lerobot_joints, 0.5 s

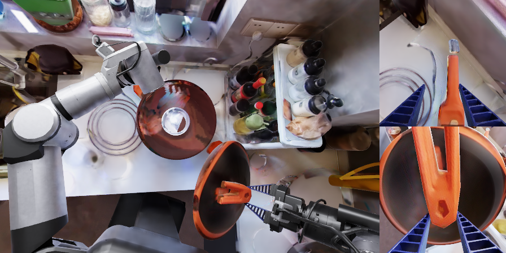R joints -11 -76 -26 -123 -126 94 -138, 244 -210 322, -2 70 -71, 100 2 -1, 45. L joints -80 50 -64 -68 60 95 -18, 512 323 158, 16 45 -88, 95 -32 1, 62. Camera 272 107 910, 19 -13 -97, 32 -93 18
{"right_j1.pos": -10.9, "right_j2.pos": -76.1, "right_j3.pos": -25.7, "right_j4.pos": -122.9, "right_j5.pos": -125.8, "right_j6.pos": 93.5, "right_j7.pos": -138.3, "right_grip.pos": 43, "left_j1.pos": -80.2, "left_j2.pos": 50.4, "left_j3.pos": -64.2, "left_j4.pos": -68.0, "left_j5.pos": 59.6, "left_j6.pos": 94.8, "left_j7.pos": -17.9, "left_grip.pos": 60}

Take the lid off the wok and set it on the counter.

{"right_j1.pos": -2.6, "right_j2.pos": -72.0, "right_j3.pos": -32.6, "right_j4.pos": -123.3, "right_j5.pos": -124.5, "right_j6.pos": 97.0, "right_j7.pos": -142.7, "right_grip.pos": 1, "left_j1.pos": -80.2, "left_j2.pos": 50.4, "left_j3.pos": -64.2, "left_j4.pos": -68.0, "left_j5.pos": 59.6, "left_j6.pos": 94.8, "left_j7.pos": -17.9, "left_grip.pos": 60}
